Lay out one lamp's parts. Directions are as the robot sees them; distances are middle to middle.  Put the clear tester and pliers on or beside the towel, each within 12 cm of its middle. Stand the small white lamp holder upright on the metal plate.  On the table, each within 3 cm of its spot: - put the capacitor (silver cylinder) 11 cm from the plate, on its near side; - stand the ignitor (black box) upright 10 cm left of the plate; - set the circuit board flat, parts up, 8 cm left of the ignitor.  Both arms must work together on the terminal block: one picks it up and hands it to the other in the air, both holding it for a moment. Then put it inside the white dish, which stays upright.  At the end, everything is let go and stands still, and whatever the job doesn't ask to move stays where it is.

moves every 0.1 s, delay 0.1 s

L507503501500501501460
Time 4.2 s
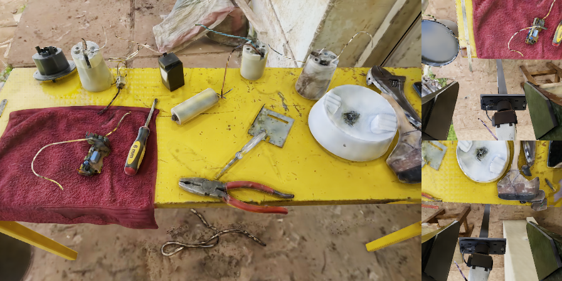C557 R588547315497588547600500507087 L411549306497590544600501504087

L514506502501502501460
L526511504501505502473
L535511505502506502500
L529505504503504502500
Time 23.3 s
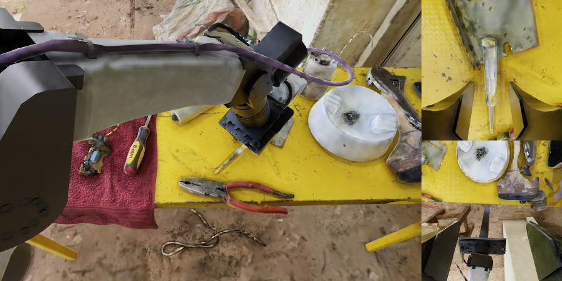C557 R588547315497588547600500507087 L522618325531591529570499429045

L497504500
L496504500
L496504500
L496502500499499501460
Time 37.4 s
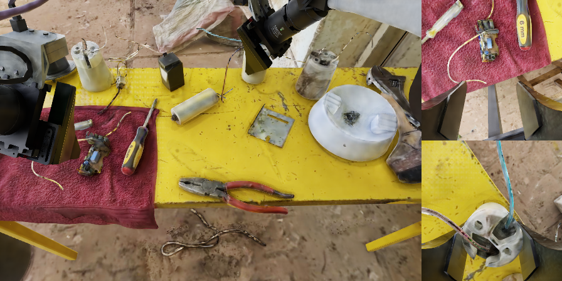C557 R527611375449580532556503583057 L443590305519585550595496470066

R504452466509496504490 L497493508505494502500
R501454472512496505490 L497493508505495502500
R499458477514495506490 L498493508505496502500
R501463474513495506490 L498493508506496502500
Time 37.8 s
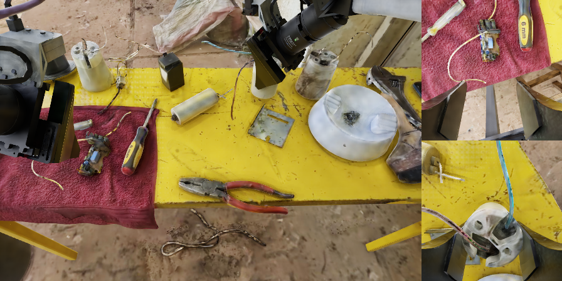C557 R531608359450582528555505583057 L443590305518585550596496472066

R501464471513495506490 L497493508506496502500
R501464472513496506490 L498493508506497502500
R501466472512496505490 L498492508506497502500
R500468474512495506490 L498492508505497502500
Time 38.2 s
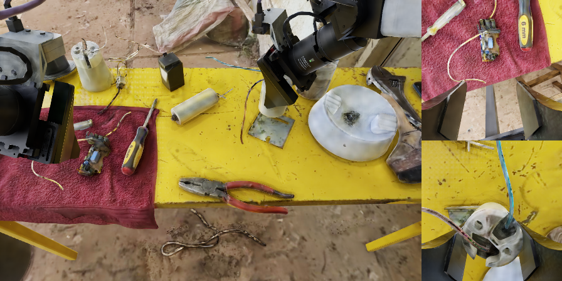C557 R534607345449581527553505585057 L443590305518585550596496473066

R500471477512495506490 L498492508505497502500
R499474482511496505490 L498492508505497502500
R496481493510497505490 L497492508505497502500
R494486503510497505490 L498492508505497502500
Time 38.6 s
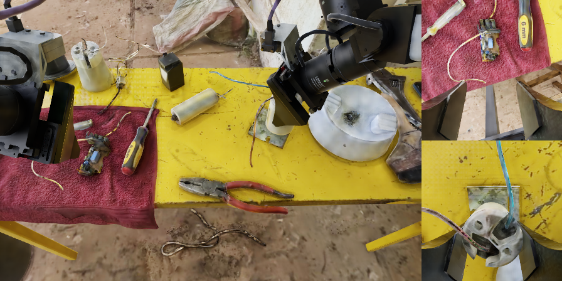C557 R536606335447581527551505586057 L443590305518585550596496473066

R494490508509498504490 L498492508505497502500
R495490508508498504490 L498492508505497502500
R494490509508498504490 L499492508505497502500
R495492508507498504490 L499492508505497502500
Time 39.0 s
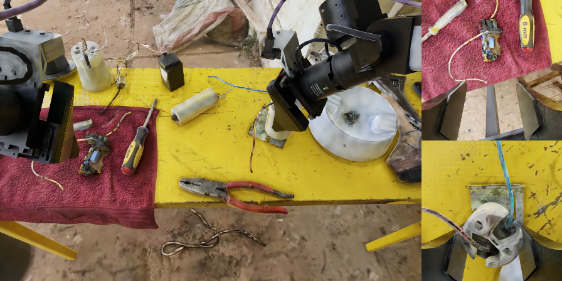C557 R536608334447580527550504586057 L442590305517585550596497473066

R495494508506499503490 L499492508505498501500
R495495508506499503490 L499492508505498501500
R495496508506499503490 L498492508505498501500
R496497507505499503490 L498492508505498501500
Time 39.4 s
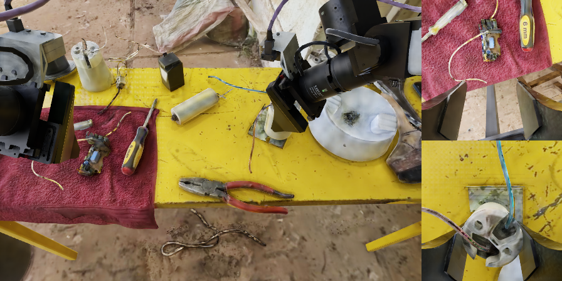C557 R536609334447580528550503586057 L443590305517585551596497473066

R496496508505499503490 L498492508505498501500
R496493508505499503490 L499492508505498501500
R496492508505499503490 L499492508505498501500
R496491507505499503490 L499493507505498501500
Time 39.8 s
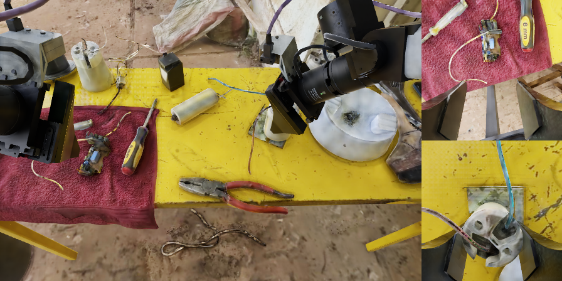C557 R536611334447580529550503586057 L443590305516584551596497473066

R496491507505499503490 L499493506504498501500
R496491507505499503490 L499494506504498501500
R496492506505499503490 L499494505503498501500
R497492506505499502490 L499495505503498501500
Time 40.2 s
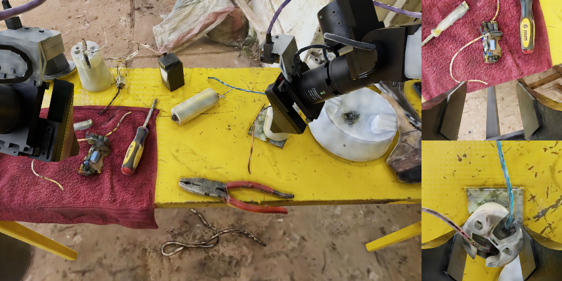C557 R536611335446579529550502586057 L442590306516584552596498473066

R497492506504499502490 L499495505503498501500
R497491506504499502490 L499495505503498501500
R497491506504499502490 L499495505503498501500
R497491506504499502490 L499495505503498501500
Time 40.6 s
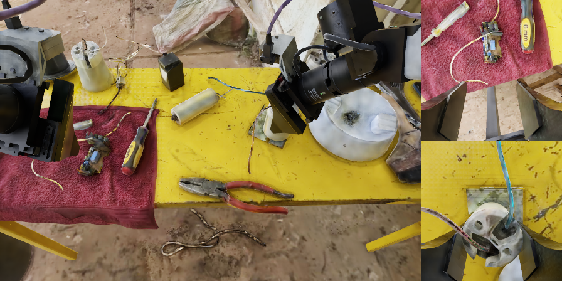C557 R536611335446579529550502586057 L442590306516584552596498474066

R497491506504499502490 L500495505503499501500
R497491506504499502490 L500495504
R497491506504499502490 L500496503
R497491506504499502490 L500496502
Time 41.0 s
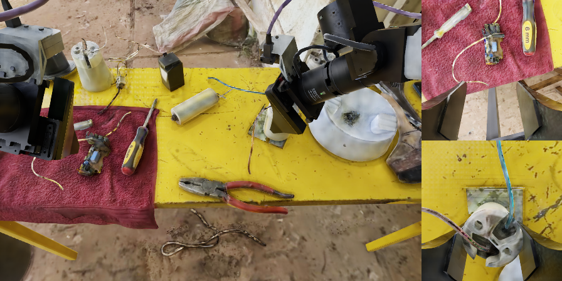C557 R536611335446579529550502587057 L442589306515583553597499475066

R497492506504499502490 L500496502
R497492505503500502490 L500496502
R498493504503500502490 L500497502
R499494503 L500497502
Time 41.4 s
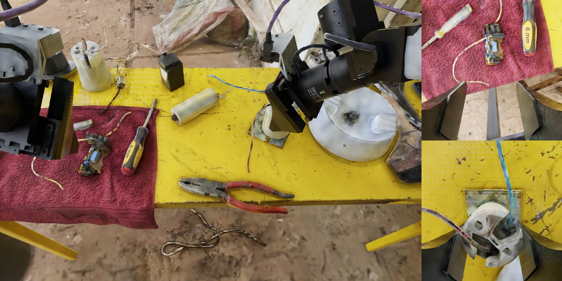C557 R535610336445578530549501587057 L442589306514583554597499475066

R499494502 L500497502
R500495501 L500497502
R500495501 L500497502
R500495500 L500497502
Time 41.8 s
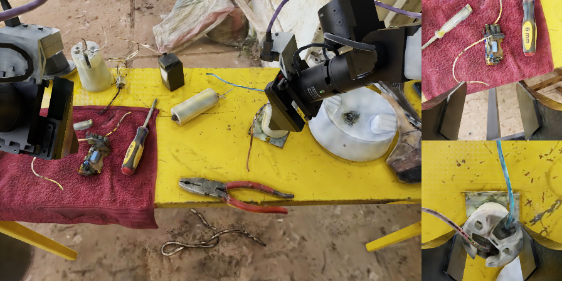C557 R535610336445578531549501587057 L442589307514583554597499475066

R500495500 L500497502
R500495500 L500497502
R500495500501500501531 L500497501
R500495500501500501531 L500497501
R500495500501500501528 L500498501
R502496499
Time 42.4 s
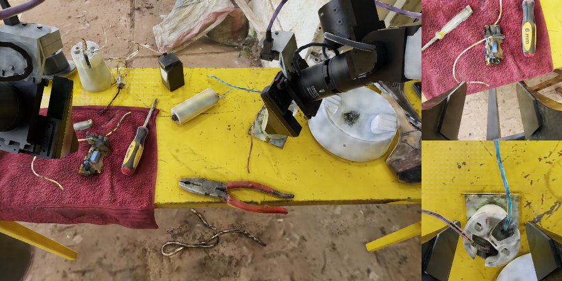C557 R535609336444577531549501587086 L442589307515583554597499475066

R502497499
R503497499
R503497499
R503485499
R504472500
R504455499
R504442496
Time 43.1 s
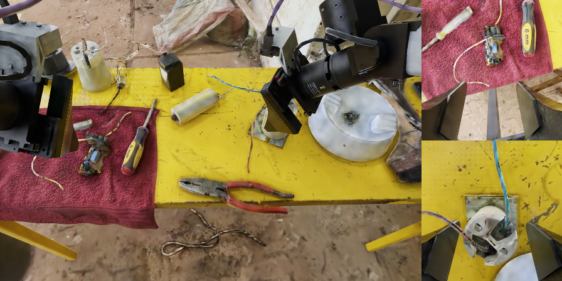C557 R534606338443576532549500587086 L442588307515583555597500475066

R497454492497496497484
R491473489495491494484
R483495487495484491489
R477509486495479490500
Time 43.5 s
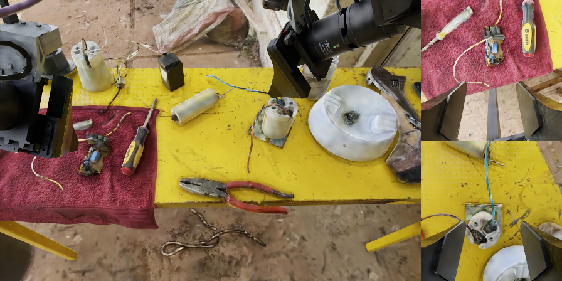C557 R531588341441573535544493589071 L442588307515582555597500475066

R475518488496477489500
R475519490498476489500
R474515493500475489500
R474512495502475490500
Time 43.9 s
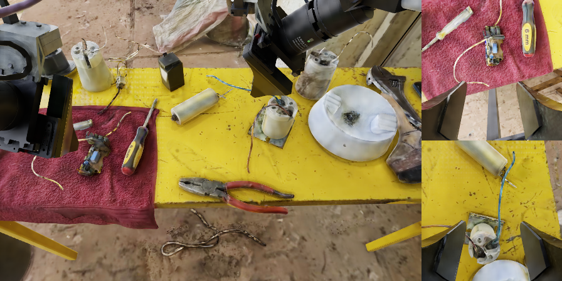C557 R520588341440576523522487597071 L442588307515582555597500475066

R474513495502475490500
R475514494501475489500
R475515494501474488500
R476516494501474488500
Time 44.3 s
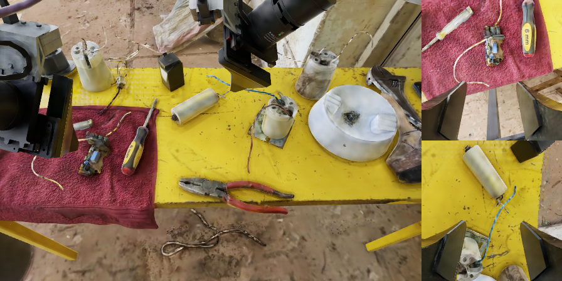C557 R509587344439578515496477597071 L442588307515582555597500475066

R480518493501475486500
R485520494502475485500
R490523492502475484500
R497525491502475483500
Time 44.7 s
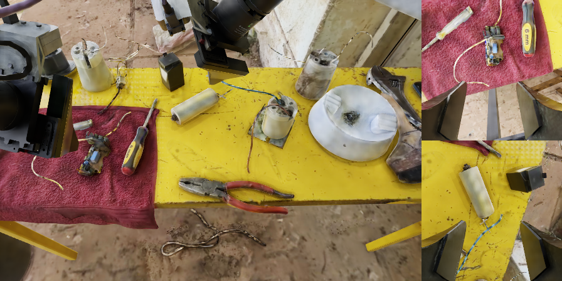C557 R498587346440580508472470591071 L442588307515582555597500475066

R501530489498482484500
R503533489494490486500
R505535489492496487500
R506533490491499489500
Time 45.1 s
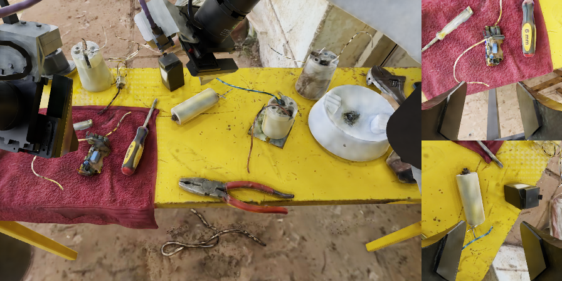C557 R492590347445583501452467581071 L442588307515582555597500475066

R507529490492500489500
R508526491492500490500
R508525490493500491500
R509527490493500491500
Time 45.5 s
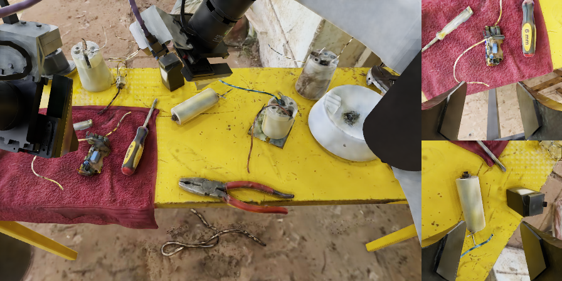C557 R490593347446584499450469581071 L442588307515582555597500475066

R510529489492500491500
R510530489492500490500
R511529489492500490500
R510526489493500491500
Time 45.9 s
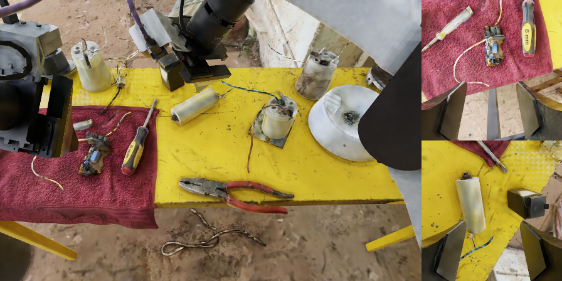C557 R490594347447585499450470581071 L442588307515582555597500475066

R510520490494501492500
R511518490494501492500
R511519489494501492500
R511519489494501492500
R511519489494501492500
R511519489494501492500
R511519489494501492500
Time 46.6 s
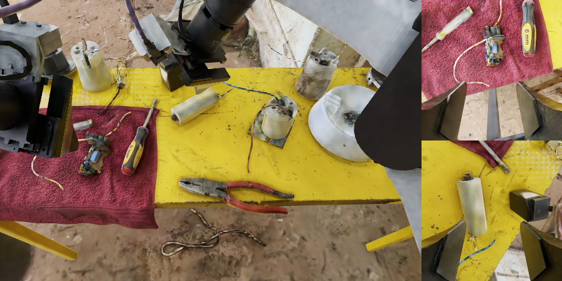C557 R490596347448585497449471581071 L442588307515582555597500475066

R511517491494501492500
R509513493495501494500
R507511495496501496500
R504506498498501497500
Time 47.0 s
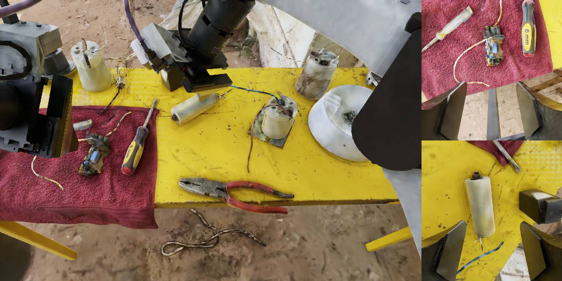C557 R492599345451587495448476582071 L442588307515582555597500475066

R504505498
R503504499
R503504498
R503504498
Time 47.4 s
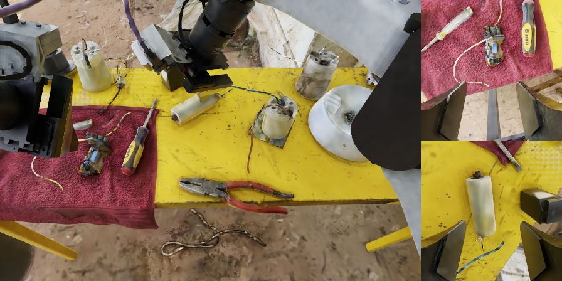C557 R492600345452588495448476582071 L442588307515582555597500475066

R503504498
R502504498
R502504498
R503504498
R503504498
R503504498
R503504498
R503504498
R501513499497500498500
R499523499497500498500
R497531498497500498500
R495533497
R492530500
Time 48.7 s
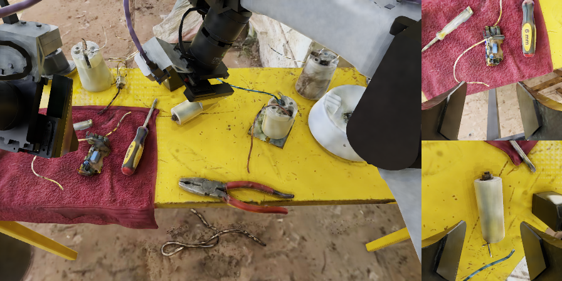C557 R493605343455589491447482583071 L442588307515582555597500475066

R489526504
R489521508503501503500
R490518510504502503500
R492515510503502503500
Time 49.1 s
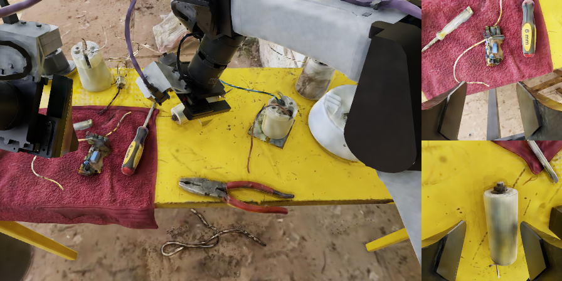C557 R493615341457590488446485582071 L442588307515582555597500475066

R494515507502502502500
R494509507502501503500
R495506506502501502500
R495505506502501502460
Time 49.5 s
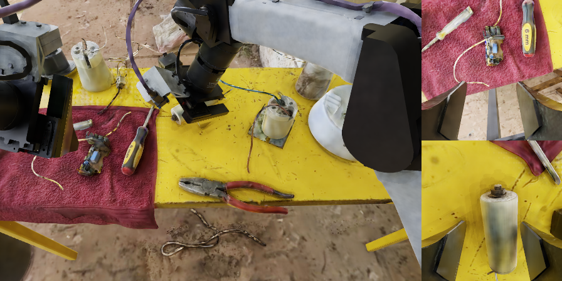C557 R492618341457590489446484583071 L442588307515582555597500475066

R495505506502501502460
R496505505502501502460
R497505503501501501461
R497505503501501501461
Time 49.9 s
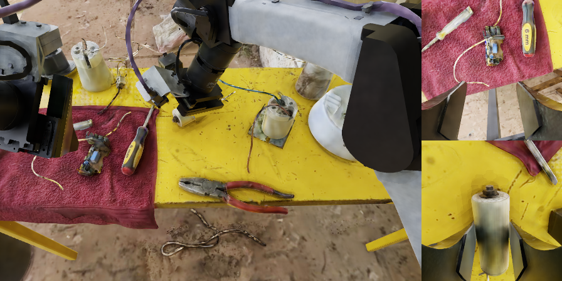C557 R492618342456589490446483583040 L442588307515582555597500475066

R497505503501501501461
R499491501502501502490
R500476499503501503490
R499455501506501505490
R496434504509501508490
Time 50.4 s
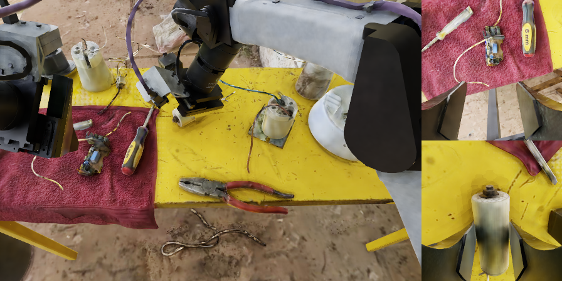C557 R492618342456589490446482582041 L442588307515582555597500475066

R496412502510500512490
R495416502510500512490
R495429502509500510490
R495425499508500512490
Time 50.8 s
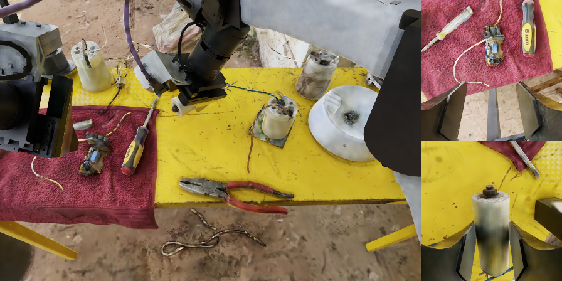C557 R492608342454588494447478582041 L442588307515582555597500475066

R507431496508504511490
R519428495510509511490
R522432490508516510490
R516441493508521509490
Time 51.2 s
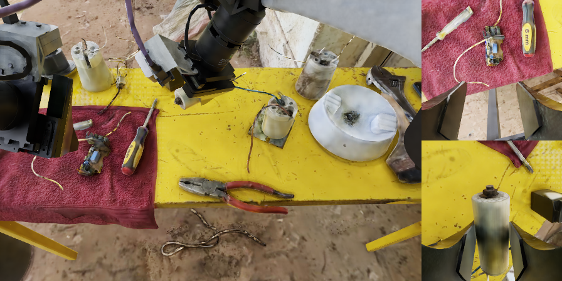C557 R496597337451587497450475583041 L442588307515582555597500475066

R516456497507525508490
R520468496505528507490
R524472494504529506490
R524468494505530507490
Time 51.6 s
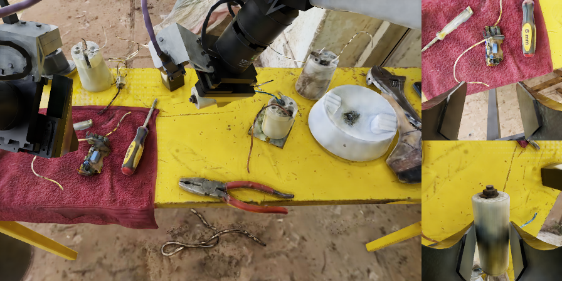C557 R504592331453588507469477592041 L442588307515582555597500475066

R524465494506530508490
R525466493507530508490
R526469492506530507490
R526472492506530507490
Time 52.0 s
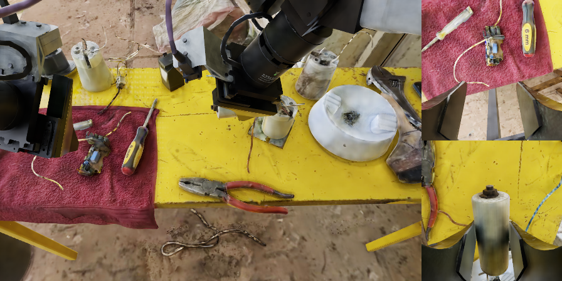C557 R515591324458589516495480598041 L442588307515582555597500475066

R526473492506530507490
R527475492506530507490
R527478490505530505490
R528481489503531504490
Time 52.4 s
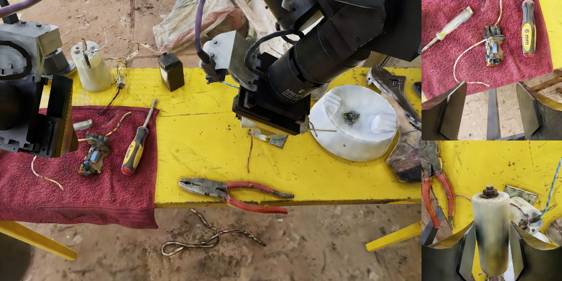C557 R523590318464590524518482597041 L442588307515582555597500475066

R524485492503531503490
R522489493502531503490
R520502496504524504490
R519514497506517505490
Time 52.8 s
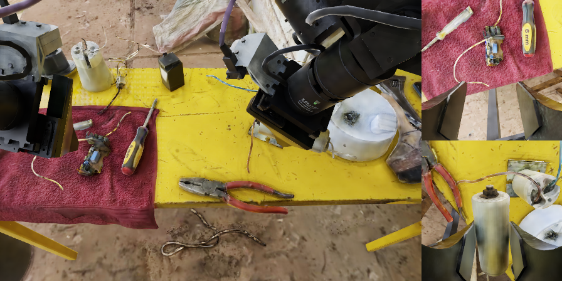C557 R531591313472591530543484589041 L442588307515582555597500475066

R515517502509511506490
R505516512511507507490
R497513521512505507490
R493512524512505507490
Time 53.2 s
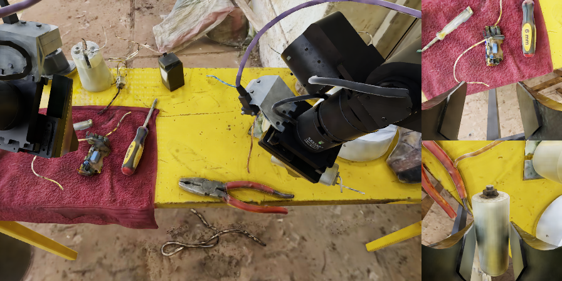C557 R538604305478593528552486584041 L442588307515582555597500475066

R493511523510504506490
R494504522509504505490
R494503520509504505490
R495501520509504505490
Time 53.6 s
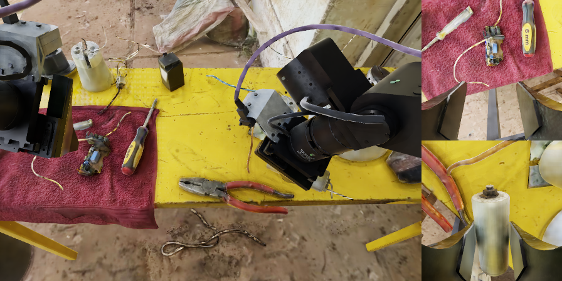C557 R538611306477593530552485584041 L442588307515582555597500475066

R496503518508504505490
R496503517507503504490
R496499517508503504490
R495497517508503504490
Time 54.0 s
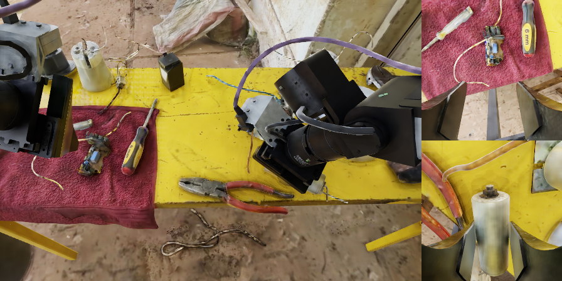C557 R538615307477592531553485584041 L442588307515582555597500475066

R494497517508503504490
R494499516507503504490
R495497516507503504490
R495495515507502504490
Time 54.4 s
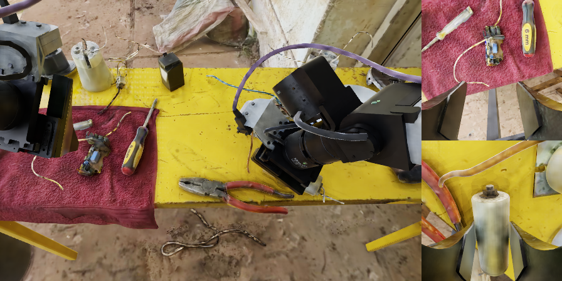C557 R537617307476592532553484583040 L442588307515582555597500475066

R494495514506502504490
R495495513506502503490
R496495512505502503490
R497494511505502503490
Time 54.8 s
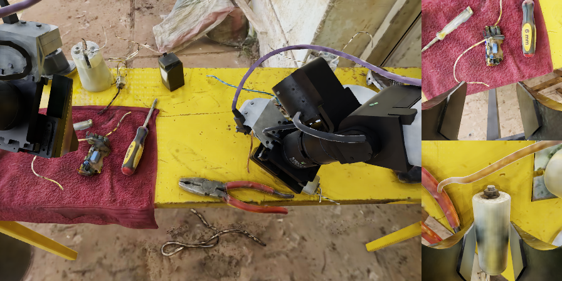C557 R537617308476591533553484583040 L442588307515582555597500475066

R498494511505502503490
R497494511505502503490
R497494511505502502490
R497494510505502502490
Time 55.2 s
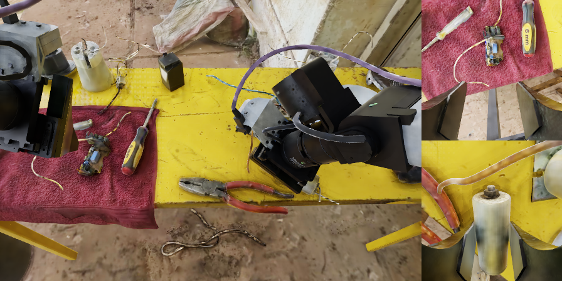C557 R536617308475591534553484583040 L442588307515582555597500475066

R498494511505502502490
R498494511505502502490
R498494511505502502490
R498494511505503502490
R498494511505502502490
R498494510504502503490
R498494510504502503490
R497494509504502503490
R496494509504502503490
R497494509504502503490
R497494509504502502490
R497494509504502503490
R497494509504502503490
R497494509504502503490
R496494509504502503490
R497494509504502503490
R497494509504502503490
R497494509504502503490
R496494509504501503490
R496494509504502503490
R497495508504501502490
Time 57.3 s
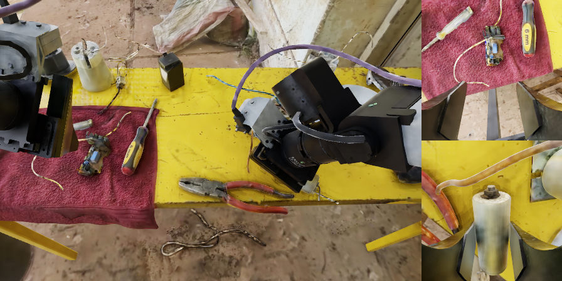C557 R536617309475590535554483583040 L442588307515582555597500475066

R498495507503501502490
R498495507503501502490
R498495507503501502490
R498495507503501502525
R498495506503501502525
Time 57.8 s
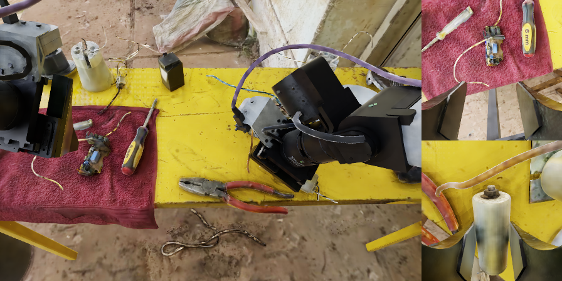C557 R536617309475590535554483583040 L442588307515582555597500475066

R498495506503501502523
R499496505
R500496504
R500497503
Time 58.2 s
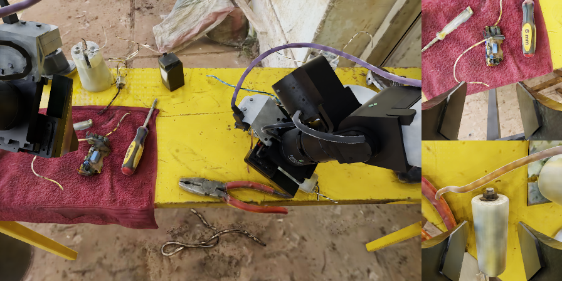C557 R535617310474590536554482582064 L442588307515582555597500475066

R501497503
R501482506503502501500
R501467508504503502500
R501449507504502502500
R501433506504502502500
R501422505502502501500
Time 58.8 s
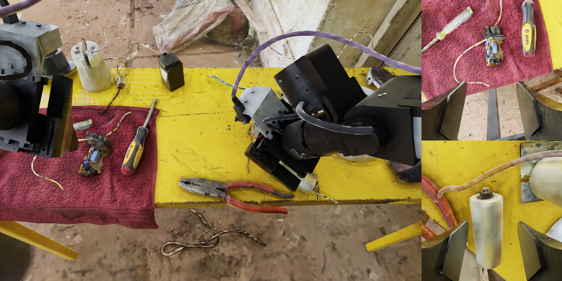C557 R535610312473588538555481582064 L442588307515582555597500475066

R504421500
R497440504497504499510
R490459508496505500510
R486478510495506501507
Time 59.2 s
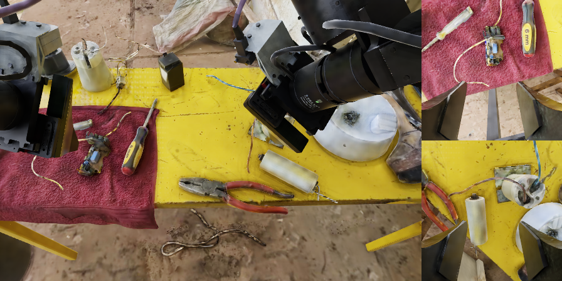C557 R530587317469585544557479580070 L442588307515582555597500475066

R481493515495506502500
R476496519497507504500
R470493525500507506500
R474491521501506506500
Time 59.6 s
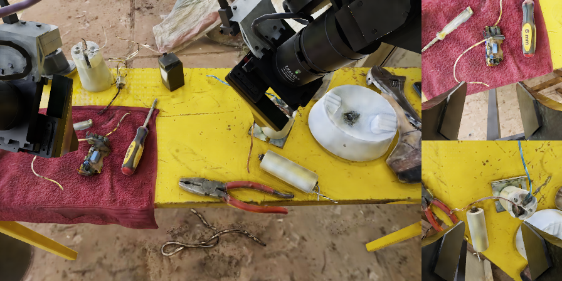C557 R524586323471586542562484577074 L442588307515582555597500475066

R471489523503506508500
R468488527505506509500
R461487534506507510500
R467488529506505509500
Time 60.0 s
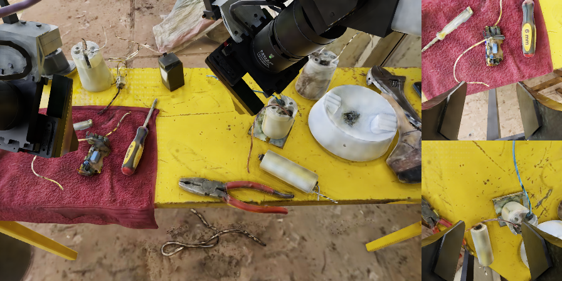C557 R517586330469585544567487573074 L442588307515582555597500475066

R466488530506506509500
R466487531506506509500
R460485537506507511500
R467488529505505509500
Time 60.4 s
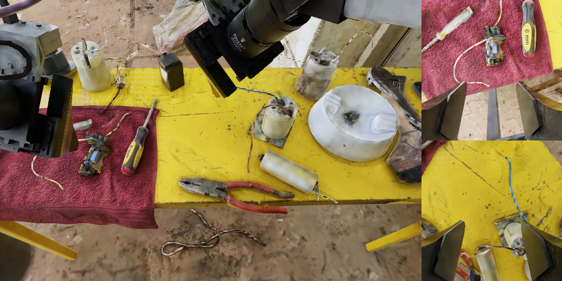C557 R508586338466581548572490569074 L442588307515582555597500475066

R467488528505506509500
R466487529506506509500
R460486535507506511500
R467489529506505509500
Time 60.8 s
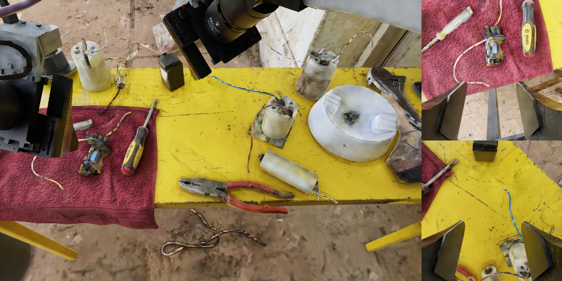C557 R499585347463577552576493565074 L442588307515582555597500475066

R467490529506506510500
R465488531506507511500
R462487533507508513500
R468488527507507512500
